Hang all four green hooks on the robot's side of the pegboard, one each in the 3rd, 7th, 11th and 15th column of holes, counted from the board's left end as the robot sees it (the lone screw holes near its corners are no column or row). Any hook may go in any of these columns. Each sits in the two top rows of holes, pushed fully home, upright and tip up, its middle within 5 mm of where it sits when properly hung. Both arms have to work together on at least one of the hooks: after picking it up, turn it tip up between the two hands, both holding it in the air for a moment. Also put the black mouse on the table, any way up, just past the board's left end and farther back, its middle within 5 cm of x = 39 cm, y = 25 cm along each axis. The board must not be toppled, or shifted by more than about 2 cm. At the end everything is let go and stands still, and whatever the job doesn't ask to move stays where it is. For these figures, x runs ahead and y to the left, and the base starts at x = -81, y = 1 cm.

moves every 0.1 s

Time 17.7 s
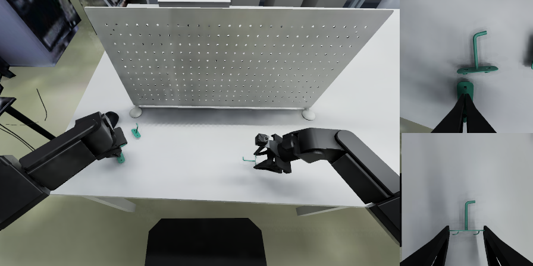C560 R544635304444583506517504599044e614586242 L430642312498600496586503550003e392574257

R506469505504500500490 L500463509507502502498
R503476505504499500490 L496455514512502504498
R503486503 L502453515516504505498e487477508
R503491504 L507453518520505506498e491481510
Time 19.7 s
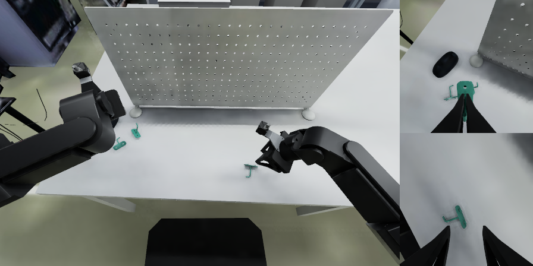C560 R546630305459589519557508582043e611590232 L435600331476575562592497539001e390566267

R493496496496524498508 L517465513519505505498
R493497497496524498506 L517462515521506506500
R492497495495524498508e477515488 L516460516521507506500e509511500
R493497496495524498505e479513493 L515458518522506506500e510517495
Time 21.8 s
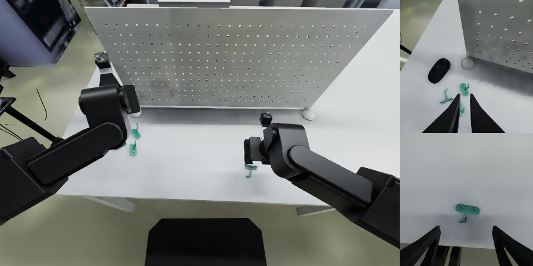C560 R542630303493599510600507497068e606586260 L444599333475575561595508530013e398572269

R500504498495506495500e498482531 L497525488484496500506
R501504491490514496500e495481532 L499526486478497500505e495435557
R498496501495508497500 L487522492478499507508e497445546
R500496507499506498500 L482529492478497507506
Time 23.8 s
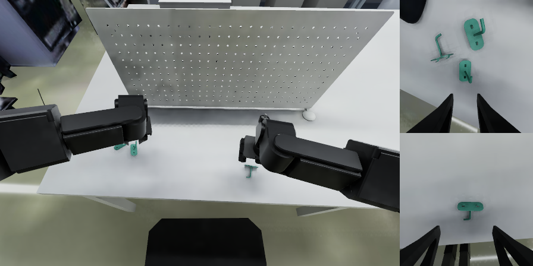C560 R541632301498600500598502481068e603577276 L444631318473596492593528524031e404560287

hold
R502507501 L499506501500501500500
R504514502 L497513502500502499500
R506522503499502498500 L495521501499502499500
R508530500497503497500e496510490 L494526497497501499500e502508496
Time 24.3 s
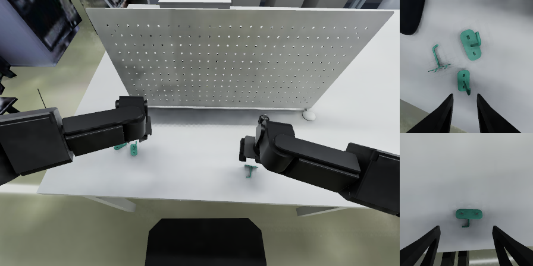C560 R542636303499600502598501482068e604579274 L443636321474596495594527521031e404562286

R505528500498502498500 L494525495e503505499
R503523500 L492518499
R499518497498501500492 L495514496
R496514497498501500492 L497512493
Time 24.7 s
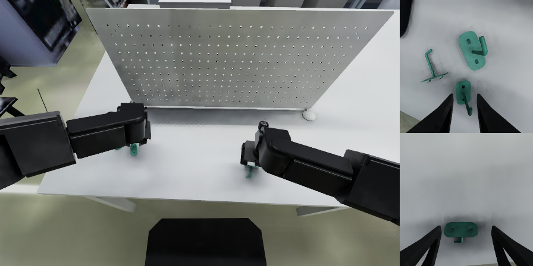C560 R545643303501600501598499481063e604581271 L441642321473596495594528520031e405563285

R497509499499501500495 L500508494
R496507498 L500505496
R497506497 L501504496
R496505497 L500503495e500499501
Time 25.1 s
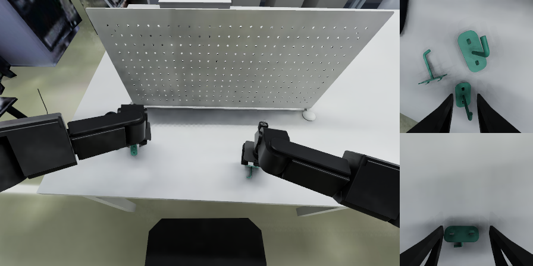C560 R545644304501600501598499481060e603582270 L441643321473596494594527521031e405564285

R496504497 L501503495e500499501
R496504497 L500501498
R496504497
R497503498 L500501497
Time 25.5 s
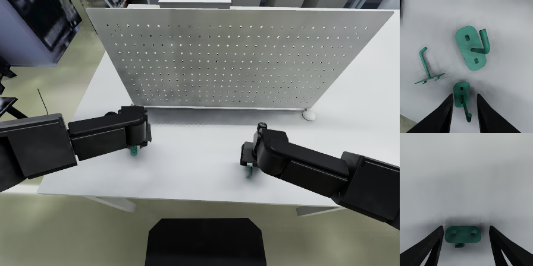C560 R544645303501600500598499481060e602582270 L441644320473596494594527520031e405564285

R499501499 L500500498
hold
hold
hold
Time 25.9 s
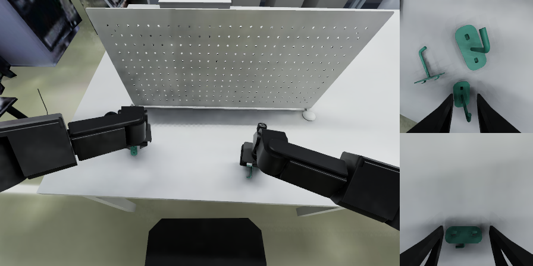C560 R544645303501600500598499481060e602583270 L441644320474596493594527520031e405564285

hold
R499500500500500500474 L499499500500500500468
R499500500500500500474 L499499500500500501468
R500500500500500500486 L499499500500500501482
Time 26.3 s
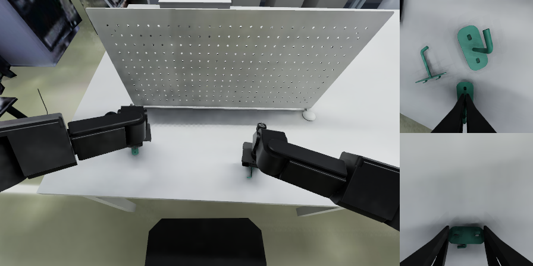C560 R544645303501600500598499481044e602583270 L440644320473596493594528521003e405564285

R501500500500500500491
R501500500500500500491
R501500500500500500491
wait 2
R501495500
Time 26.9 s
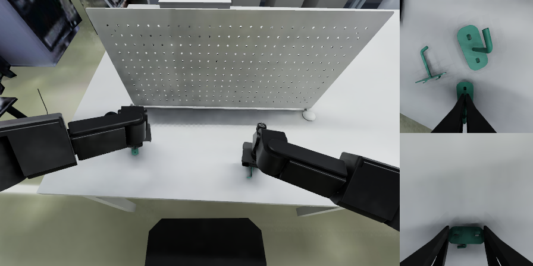C560 R544645303500600500598500481044e602582270 L440644320473596493594528521003e405564285

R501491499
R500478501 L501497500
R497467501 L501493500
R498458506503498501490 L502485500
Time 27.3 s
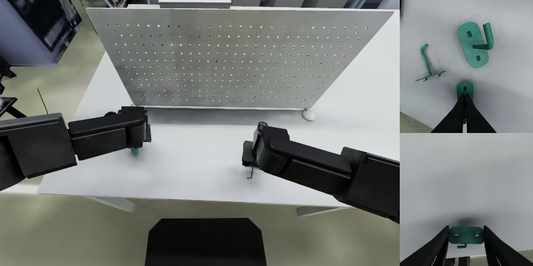C560 R543639301500600497598499479044e603580273 L441644318473596492594529521003e405563285

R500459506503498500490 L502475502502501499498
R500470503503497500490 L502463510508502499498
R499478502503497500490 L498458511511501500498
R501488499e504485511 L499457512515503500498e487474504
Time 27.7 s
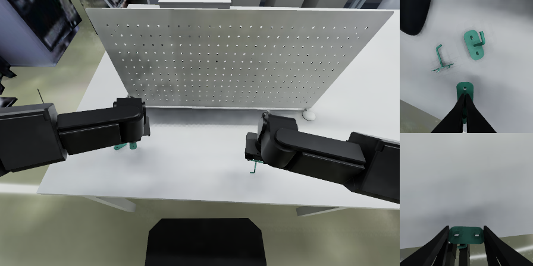C560 R542630302500600499598500479044e604573279 L442632321472596502594527522003e402558287

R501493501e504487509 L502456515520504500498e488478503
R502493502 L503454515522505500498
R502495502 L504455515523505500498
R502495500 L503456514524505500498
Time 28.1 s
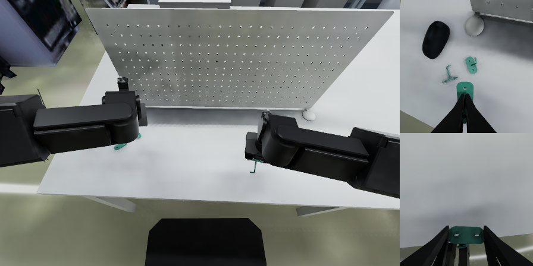C560 R542629302500600499598500480044e604571281 L444614329471589536595521524003e400553288

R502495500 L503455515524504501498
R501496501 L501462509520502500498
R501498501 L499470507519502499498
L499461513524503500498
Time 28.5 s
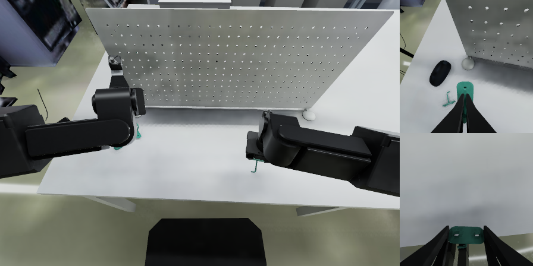C560 R543629302500600499598500481044e605571281 L446598336472570566596515524003e398556284

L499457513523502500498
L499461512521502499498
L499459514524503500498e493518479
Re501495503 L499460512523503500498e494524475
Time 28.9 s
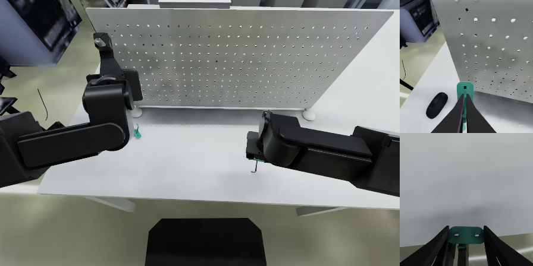C560 R543629302500600500598500481044e605571281 L447581342476543587597509522003e396560280

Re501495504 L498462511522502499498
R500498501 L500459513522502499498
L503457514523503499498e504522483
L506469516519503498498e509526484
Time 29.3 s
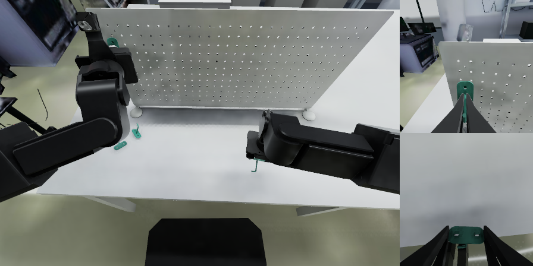C560 R543628303500600500598500481044e605570282 L448564348481512597598504519003e396567274

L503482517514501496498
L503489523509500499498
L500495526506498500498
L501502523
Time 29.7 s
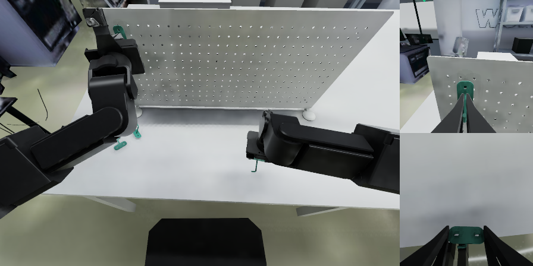C560 R543628303500600500598500481044e605570282 L452563355484501599599501516003e400573272

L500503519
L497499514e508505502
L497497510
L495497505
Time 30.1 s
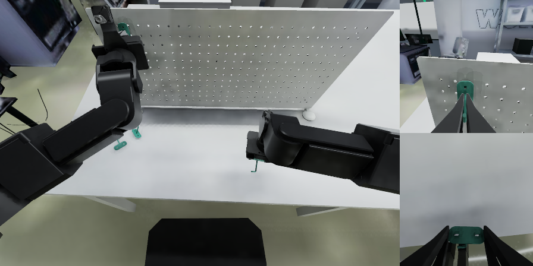C560 R543628303500600500598500481044e605570282 L453563360483501599599501517003e403574273

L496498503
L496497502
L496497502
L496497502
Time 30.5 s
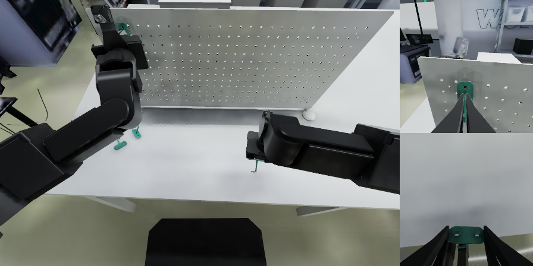C560 R543628303500600500598500481044e605570282 L452563360483500598598501517003e403575273

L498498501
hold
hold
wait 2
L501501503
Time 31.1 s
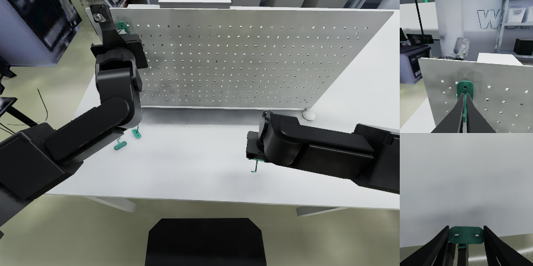C560 R543628303500600500598500481044e605570282 L452563360482500598598500518003e403575274

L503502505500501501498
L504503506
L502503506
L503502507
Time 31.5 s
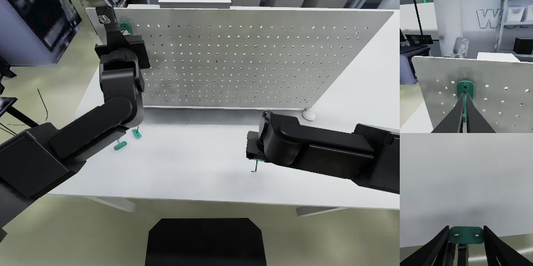C560 R543628303500600500598500481044e605570282 L453565362483500599599502517003e404575274

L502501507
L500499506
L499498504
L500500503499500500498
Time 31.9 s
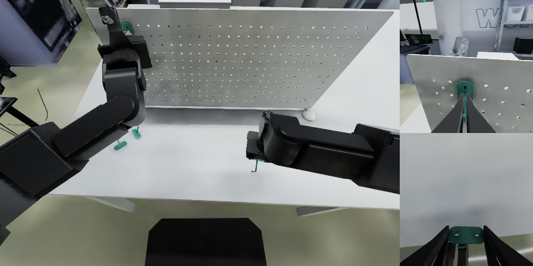C560 R543628303500600500598500481044e605570282 L453565363483500599599502517003e405576274

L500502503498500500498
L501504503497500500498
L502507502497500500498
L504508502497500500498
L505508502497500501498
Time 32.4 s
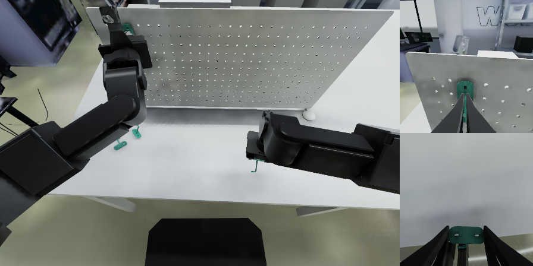C560 R543628303500600500598500481044e605570282 L454566364482503598598501518003e406576275

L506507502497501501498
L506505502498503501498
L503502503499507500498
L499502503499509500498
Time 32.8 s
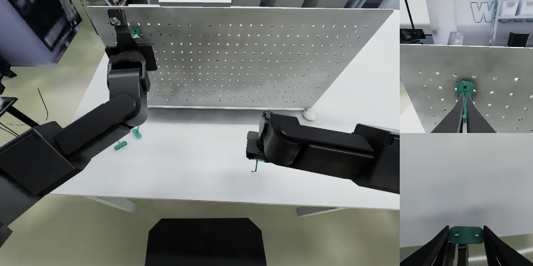C560 R543628303500600500598500481044e605570282 L458568365490505599600501510003e405576274

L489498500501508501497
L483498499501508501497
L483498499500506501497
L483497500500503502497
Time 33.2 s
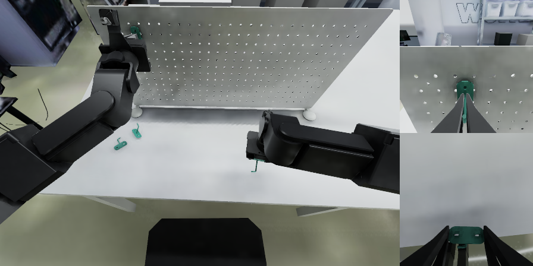C560 R543628303500600500598500481044e605570282 L457568365504505600600501496003e400574270

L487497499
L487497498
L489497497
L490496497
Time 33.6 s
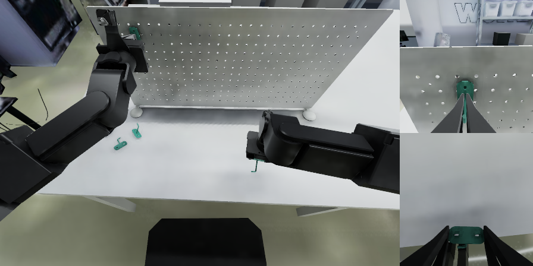C560 R543628303500600500598500481044e605570282 L456568364505505600600501495003e398573269

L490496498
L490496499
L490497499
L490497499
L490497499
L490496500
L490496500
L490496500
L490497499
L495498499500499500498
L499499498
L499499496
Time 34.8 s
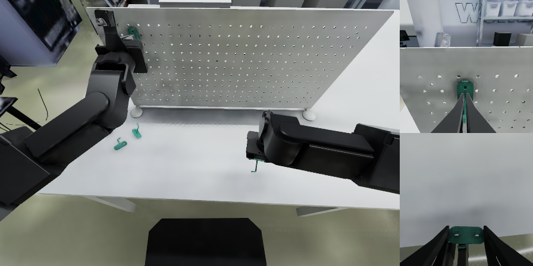C560 R543628303500600500598500481044e605570282 L456568364504505600600501496003e398573269

L499499495
L500498493
L500498493
L498495489501498500498
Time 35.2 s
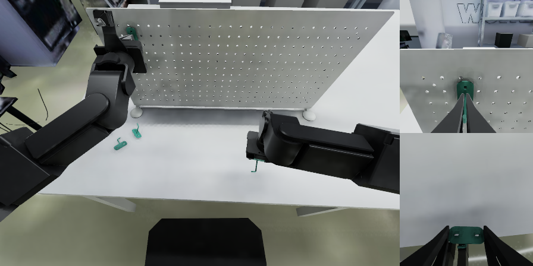C560 R543628303500600500598500481044e605570282 L454567363501504600600501499003e398574269

L495491486502494501498
L495488486502491500498
L497486488503489500498
L505490495502493500498
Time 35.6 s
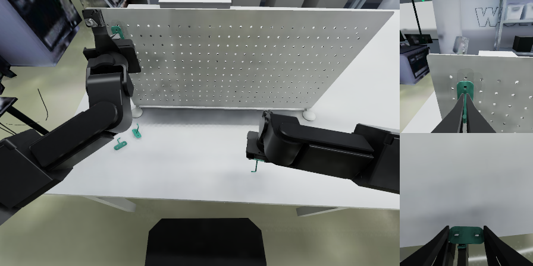C560 R543628303500600500598500481044e605570282 L449564358484501599599503516003e400574270

L512493501501498499498
L508497504
L506501505
L503502503
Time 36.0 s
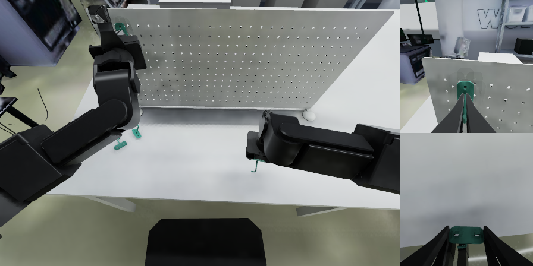C560 R543628303500600500598500481044e605570282 L451563359482500598598501518003e403575273

L502500501
L503499500
L503499500
L503499501
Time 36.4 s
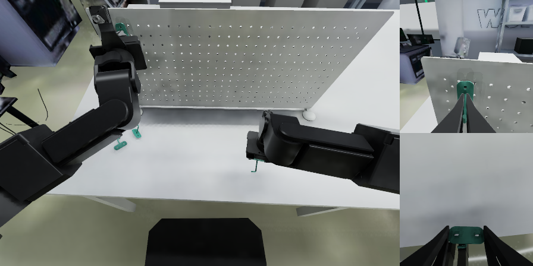C560 R543628303500600500598500481044e605570282 L451563359482501598598501518003e403575273

L502499501
hold
hold
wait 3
L502500503498501499498
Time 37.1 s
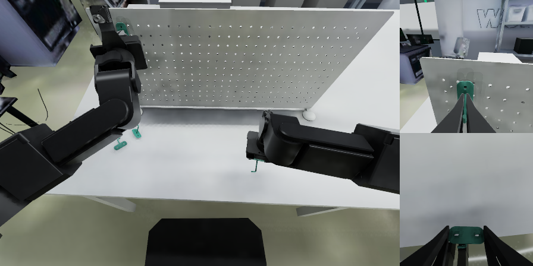C560 R543628303500600500598500481044e605570282 L452563360483501599599501517003e403575273

L504501506496501498498
L504499507497500498498
L504499508
L502501507
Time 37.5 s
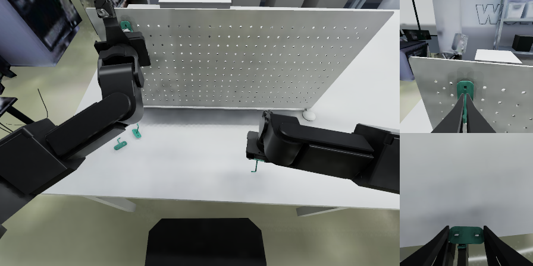C560 R543628303500600500598500481044e605570282 L454564362484505599599500516003e404574275

L500501507
L498499505
L498499503499499500498
L499501502
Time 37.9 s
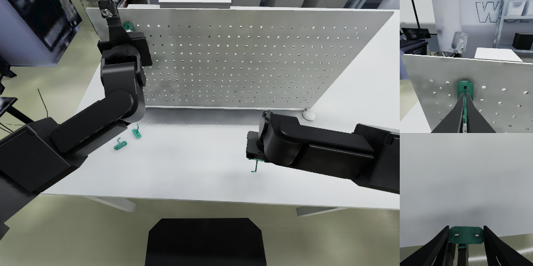C560 R543628303500600500598500481044e605570282 L454565364484506599599500516003e405574276

L500502501498500500498
L501506500
L501506500498500500498
L502508500497500500498
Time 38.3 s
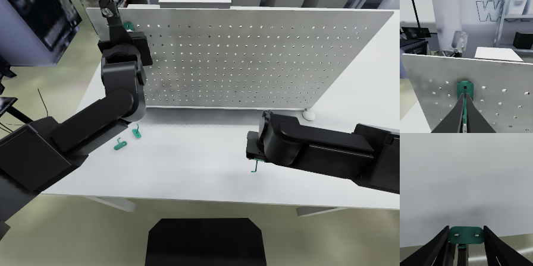C560 R543628303500600500598500481044e605570282 L454565364484507598599500516003e405574276

L504509500497500500498
L505509500497501500498
L506509500497502500498
L504509500497506500498
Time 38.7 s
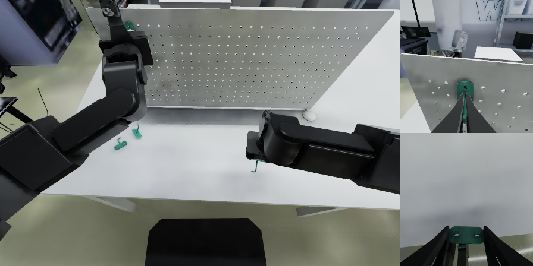C560 R543628303500600500598500481044e605570282 L455565365485508599599499515003e405574276

L502509501497510500498
L498506499498511501497
L495508496498510501497
L494508495498508500497
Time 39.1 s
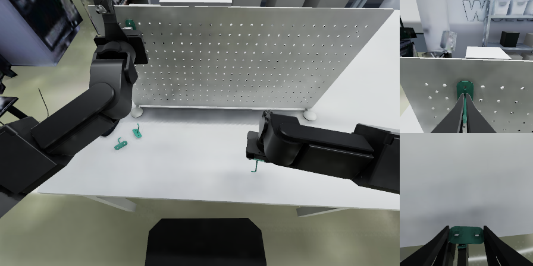C560 R543628303500600500598500481044e605570282 L455565366499508600600500501003e400572273

L493508495498506500497
L494507494498503501497
L495507493
L495506493
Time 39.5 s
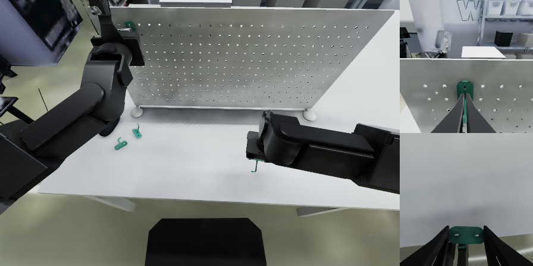C560 R543628303500600500598500481044e605570282 L455565365503508600600499497003e398572270

L496505494
L496505495
L496505496
L496506496
L496505496
L496505496
L496506496
L496506496
L496505496
R498498501500500503490 L497505497499500501517
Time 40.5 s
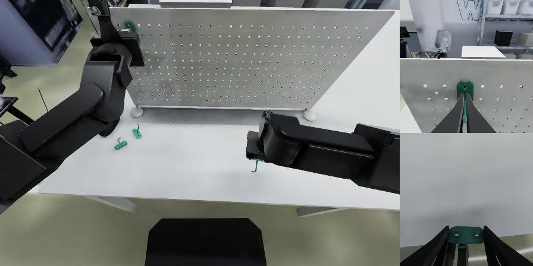C560 R543628303500600500598500481044e605570282 L454565365503508600600499497004e397572270

R496496502501500505490 L498504497499500501517
R492492505502501510490 L498503498499500501514
R489491503502501514490 L498502499
R486487505504502520490 L497501495
